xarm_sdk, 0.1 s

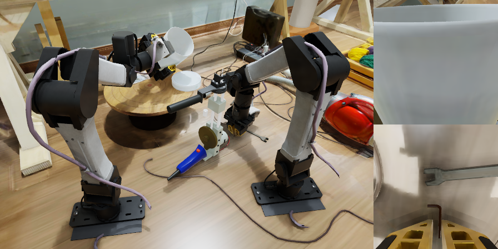R 260 -182 12, -1 1 -100, -80 -61 0, 6. L 429 64 262, 68 -73 -10, -57 -43 -71, 92. Camera -339 86 615, 74 -10 -67, -13 -99 0
right.set_servo_cartesian([259.6, -181.7, 12.2, -180.0, 0.5, -52.8])
right.set_gripper_position(55)
left.set_servo_cartesian([428.7, 63.7, 262.5, -98.2, -44.5, -131.4])
left.set_gripper_position(836)

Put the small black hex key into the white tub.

right.set_servo_cartesian([258.7, -182.3, 17.9, -180.9, 0.3, -52.8])
right.set_gripper_position(10)
left.set_servo_cartesian([428.5, 63.7, 262.5, -98.2, -44.4, -131.4])
left.set_gripper_position(794)
